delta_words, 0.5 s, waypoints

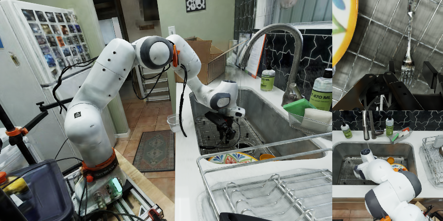R 253 602 770, -7 100 -3, -34 0 94, 46. Camera 659, -6 43 90, 99 14 0

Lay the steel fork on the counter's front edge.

R right 12 down 14 away 6 tipleft 1 close 1
